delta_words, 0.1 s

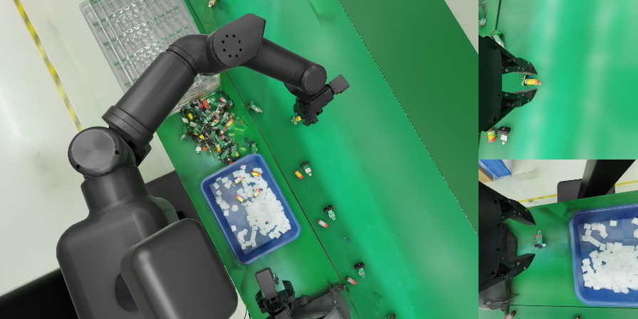R 120 995 -358, 0 100 0, 93 0 38, 77. L 228 1015 241, 6 100 5, 59 0 -80, 41. Camera 1047, 0 100 8, 100 0 0

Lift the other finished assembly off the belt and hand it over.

R up 32 tipaway 0 open 1 L left 1 down 10 near 1 tipaway 0 open 1
